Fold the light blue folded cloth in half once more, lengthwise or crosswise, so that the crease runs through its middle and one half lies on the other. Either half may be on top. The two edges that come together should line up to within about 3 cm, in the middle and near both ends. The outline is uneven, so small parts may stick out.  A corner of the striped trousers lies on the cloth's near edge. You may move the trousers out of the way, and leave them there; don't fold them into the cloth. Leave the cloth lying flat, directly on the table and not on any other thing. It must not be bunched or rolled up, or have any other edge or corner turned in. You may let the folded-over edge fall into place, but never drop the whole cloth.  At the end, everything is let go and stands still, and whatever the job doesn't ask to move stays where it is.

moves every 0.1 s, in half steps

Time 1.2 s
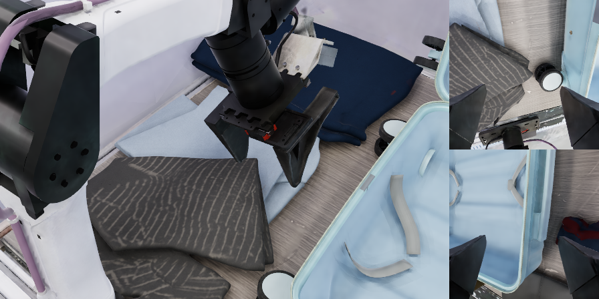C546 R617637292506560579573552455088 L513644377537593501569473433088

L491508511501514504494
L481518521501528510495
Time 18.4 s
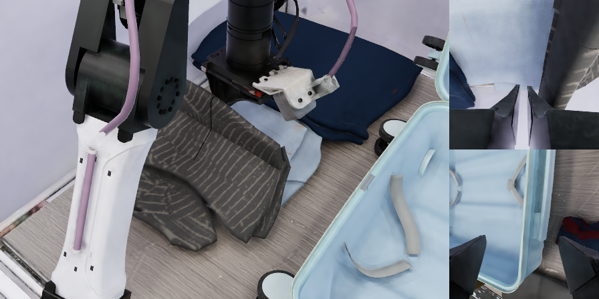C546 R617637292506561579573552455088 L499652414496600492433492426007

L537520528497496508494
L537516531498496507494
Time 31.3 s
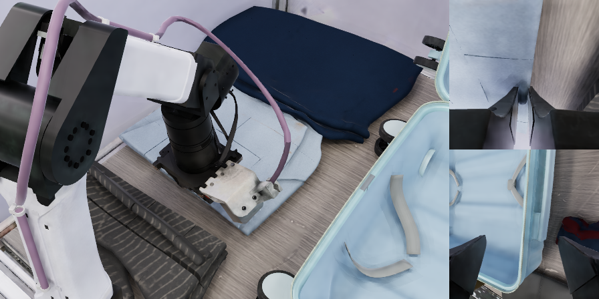C546 R617637292506561579573552455088 L484675396509599511433515427009

L459422449493500504492
L454392440491502505492
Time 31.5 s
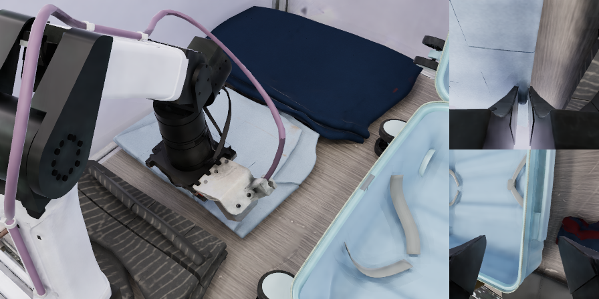C546 R617637292506561579573552455088 L481670394509599511434514427009

L471376457487502509492
L489368478482504513492
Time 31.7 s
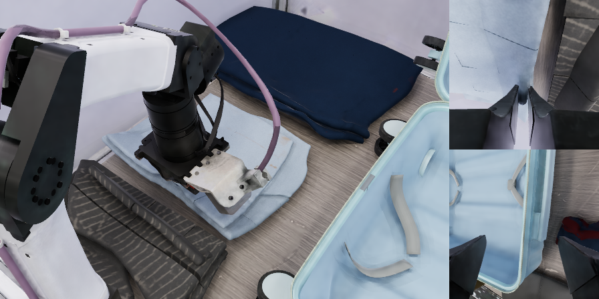C546 R617637292506561579573552455088 L480662391508599509434512426009

L515376511480504514492
L529394525479502518492
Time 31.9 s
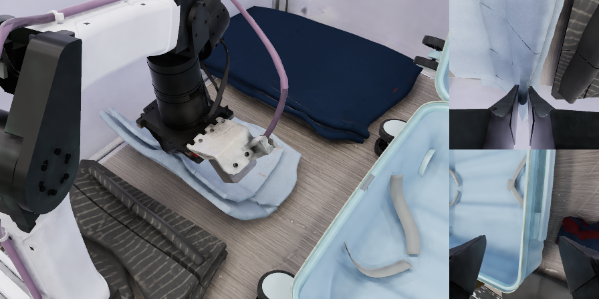C546 R617637292506561579573552455088 L482652395506600507433509426009

L540428532477502517492
L546448535479500515492
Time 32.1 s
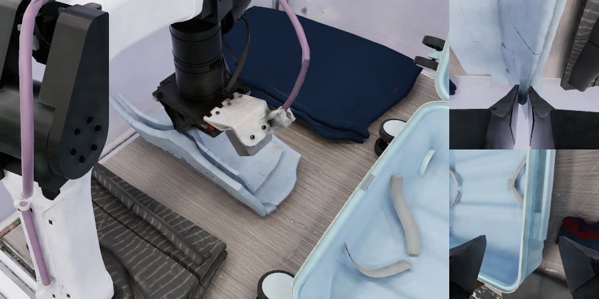C546 R617637292506561579573552455088 L486648400502600502432503427009

L536460524483500511492
L540474529485498510492
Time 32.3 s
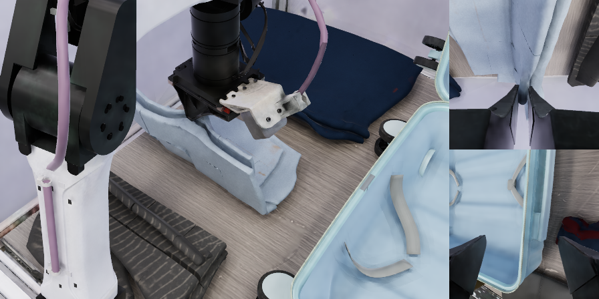C546 R617637292506561579573552455088 L490647404499600499432498427009

L544486533488500510492
L544492533490500506492
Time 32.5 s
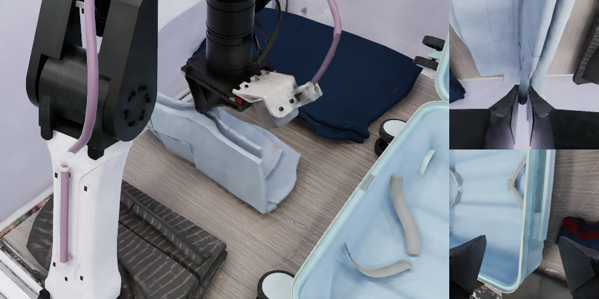C546 R617637292506561579573552455088 L493648408496600496432494427009

L544510533491500505492
L539522530491498505492
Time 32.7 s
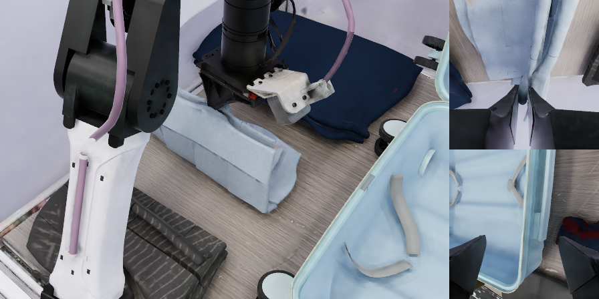C546 R617637292506561579573552455088 L497650411494600494432492427009

L536522527493498504492
L543526535
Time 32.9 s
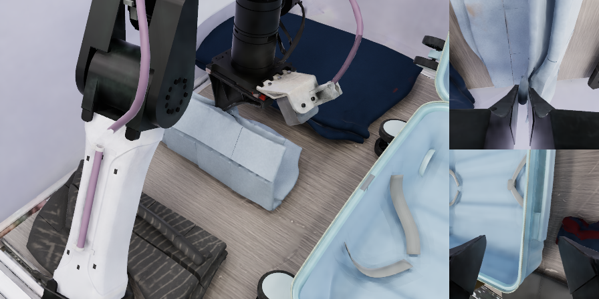C546 R617637292506561579573552455088 L499653414492599492432489427009

L544524539
L546528542
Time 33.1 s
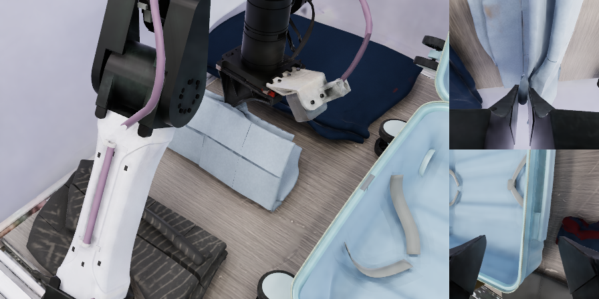C546 R617637292506561579573552455088 L504655418493600494431491428009

L531526524
L520520512493496501492
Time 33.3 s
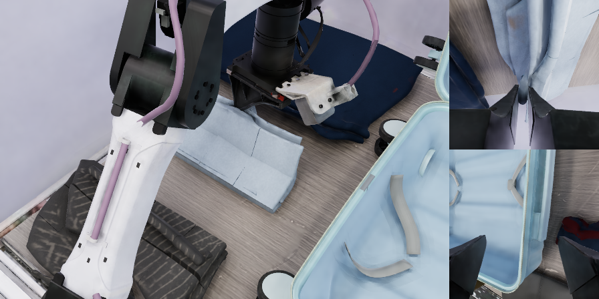C546 R617637292506561579573552455088 L506660420492599492432489428009

L520502512
L524494516
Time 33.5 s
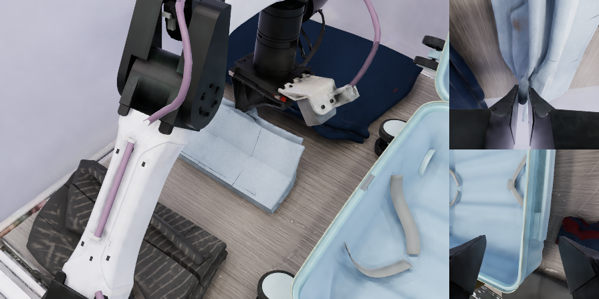C546 R617637292506561579573552455088 L506661422491599491433487427009

L524496516502500496492
L523496515503500495492
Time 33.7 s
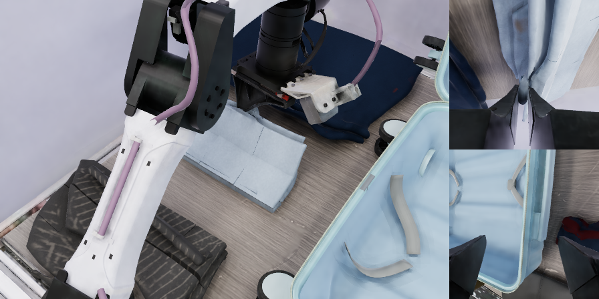C546 R617637292506561579573552455088 L507662422490599490433486427009

L524498516505500493492
L527500519505500493492
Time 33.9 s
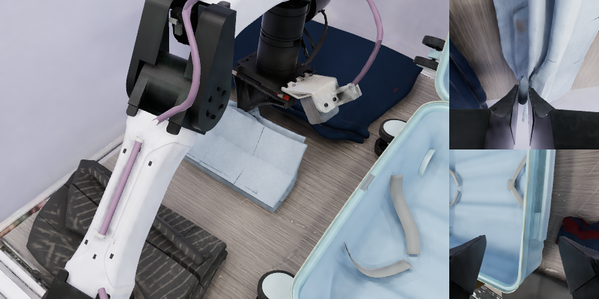C546 R617637292506561579573552455088 L507662422490599489433485427009

L529502522506502492492
L532502522506502492492
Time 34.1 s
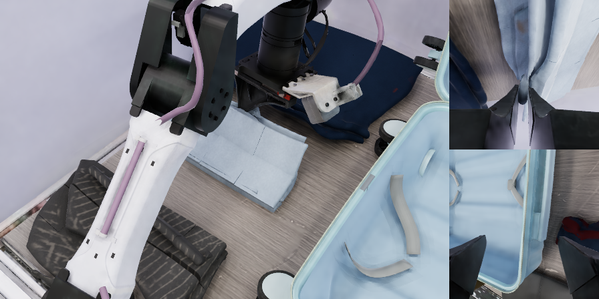C546 R617637292506561579573552455088 L507662423489599488434484427009

L531500521506502492492
L530500519508502491492
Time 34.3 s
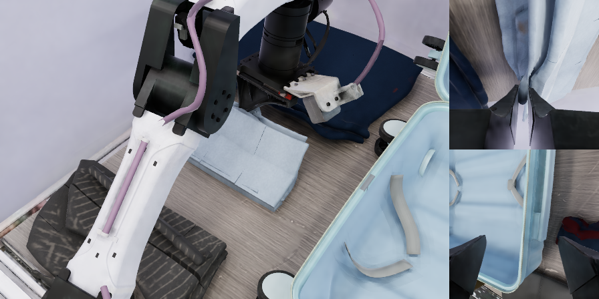C546 R617637292506561579573552455088 L508663423489599488434484427009

L526498518508502491492
L526498518508502491492
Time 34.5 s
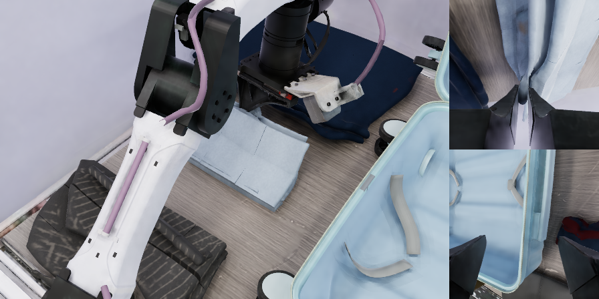C546 R617637292506561579573552455088 L508663423489599488434484427009

L526498518508502491492
L527496516508502491492
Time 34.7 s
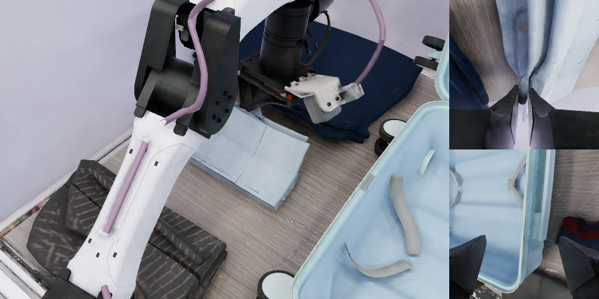C546 R617637292506561579573552455088 L508663423489599488434484427009

L524496516508502491492
L522498513506502492492
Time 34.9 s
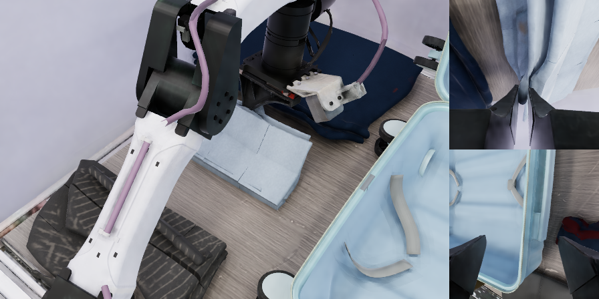C546 R617637292506561579573552455088 L509663424490599490433486427009

L515498508505500493492
L510498505503500495492
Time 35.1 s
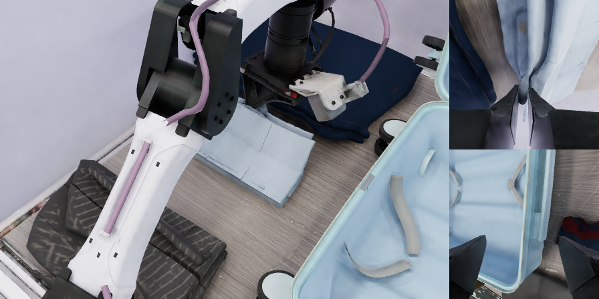C546 R617637292506561579573552455088 L510663425491599491433488427009

L505500503
hold
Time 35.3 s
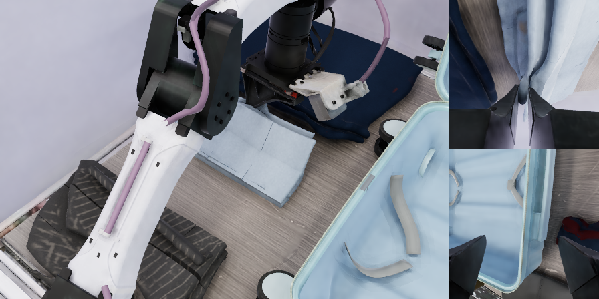C546 R617637292506561579573552455088 L511663425492599492433488427009

hold
hold
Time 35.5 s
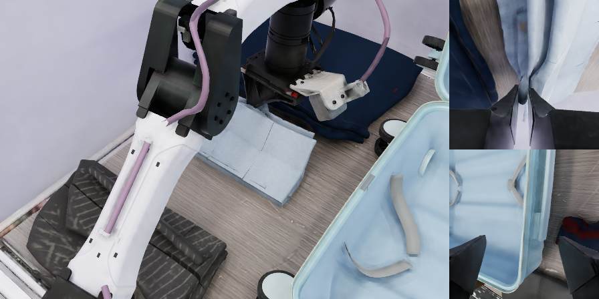C546 R617637292506561579573552455088 L511663426492599492433489427009

hold
hold
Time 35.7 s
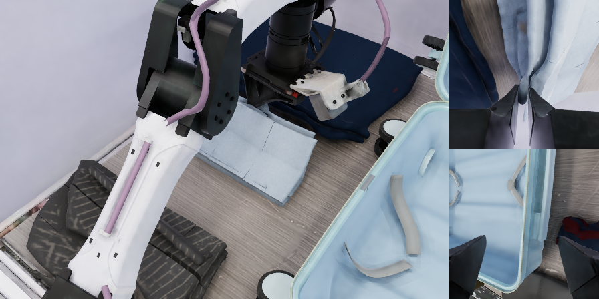C546 R617637292506561579573552455088 L511663426493599492433489427009

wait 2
L499498496
L497498497
L497498497
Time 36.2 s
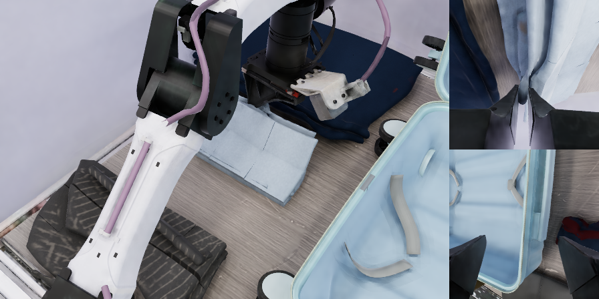C546 R617637292506561579573552455088 L511663426493599492433490427009

L505498503502500499520
L513498512503500495520
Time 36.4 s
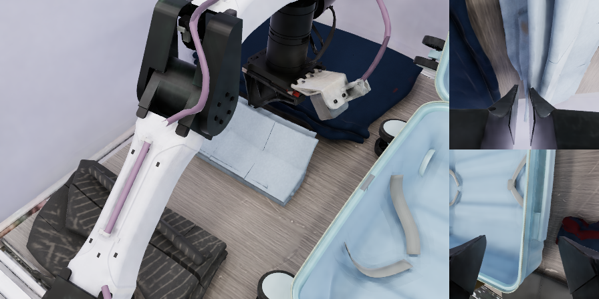C546 R617637292506561579573552455088 L513663427496600494433493427019

L513454512511500488520
L497410500512500490500
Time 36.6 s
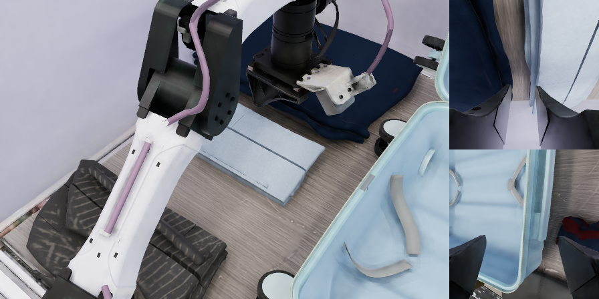C546 R617637292506561579573552455088 L516663429501600497432498426029

L479372484518500487518
L464334473525500484516
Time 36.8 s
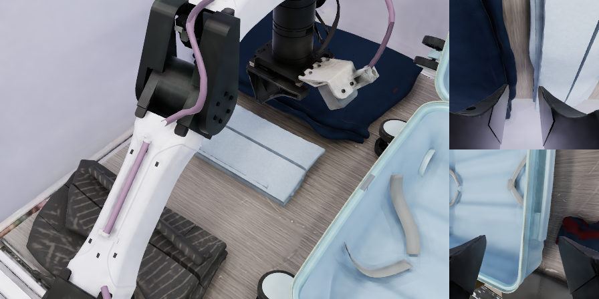C546 R617637292506561579573552455088 L516658429505600500432503426040

L464352470524500488511
L466396476516500494500
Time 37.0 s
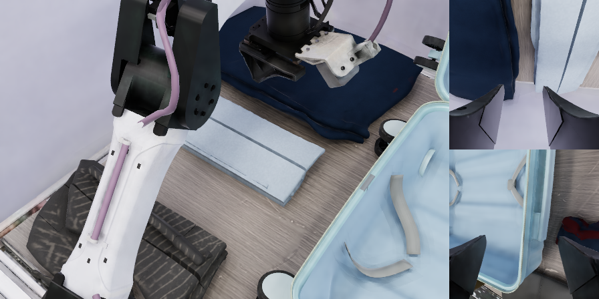C546 R617637292506561579573552455088 L516644427512599509433515427046

L470458486
L470506489493500511500
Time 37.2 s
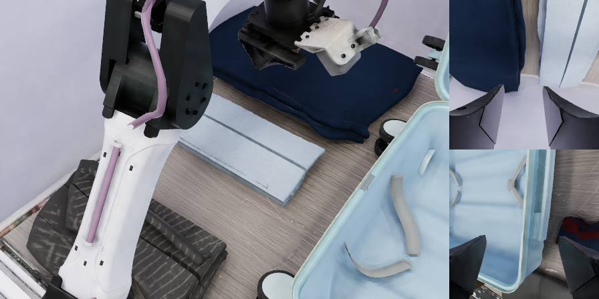C546 R617637292506561579573552455088 L516640427514598512433518428046

L467512489490500513500
L467508489492500512500
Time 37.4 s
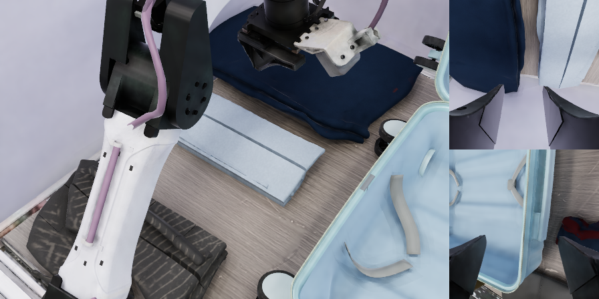C546 R617637292506561579573552455088 L516641427514598512433518428046

L470508489492498512500
L474506491493498511500
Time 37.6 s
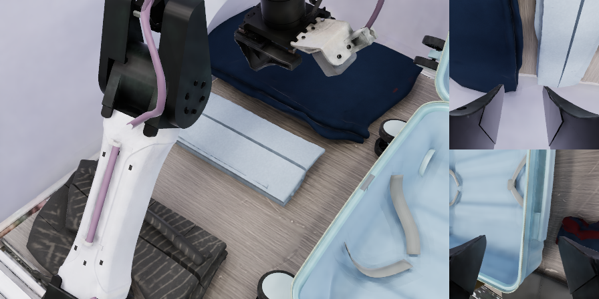C546 R617637292506561579573552455088 L515641427513599510433517428046

L481506490495500510500
L488502495497500508500
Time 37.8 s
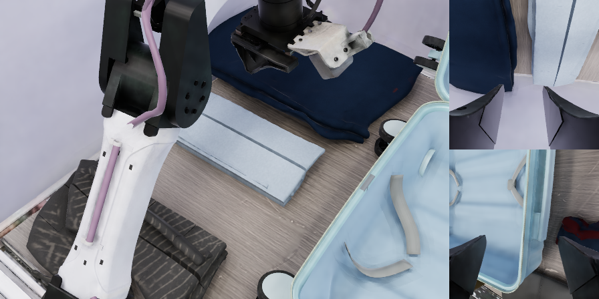C546 R617637292506561579573552455088 L513642426511599509433513427046

L493498498
L497496500
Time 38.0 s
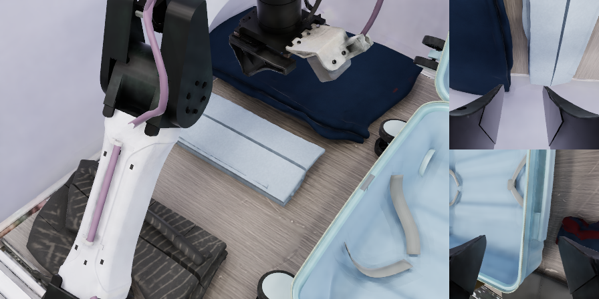C546 R617637292506561579573552455088 L512643425508599507432511427046

L501492504
L504488505
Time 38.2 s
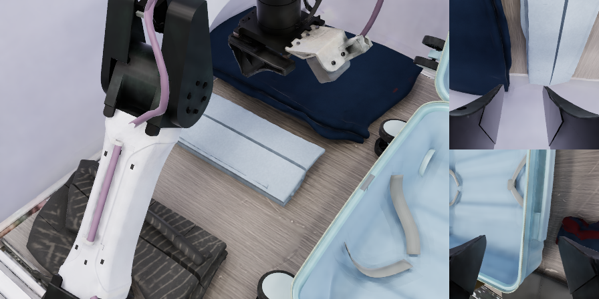C546 R617637292506561579573552455088 L512642426508599507432510427046

L505490506
L503494503
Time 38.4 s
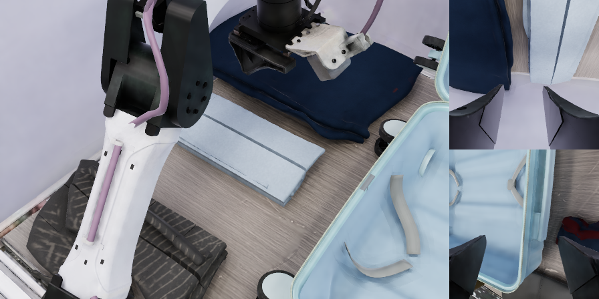C546 R617637292506561579573552455088 L512642426508599508432511427046

L504498502
hold
